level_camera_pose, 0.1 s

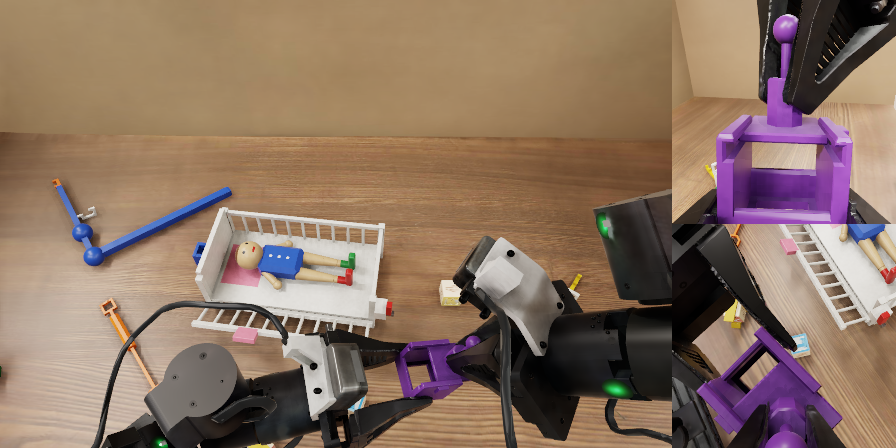R 98 412 165, -62 73 29, 55 15 82, 16. L 53 452 162, 98 -2 19, 20 4 -98, 43. Camera 703, -3 80 61, 100 4 0
R525603291438573529555515582016 L513613291598498519520504402043

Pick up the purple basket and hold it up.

R526604292437573528555516582014 L513613291598498519519504402030
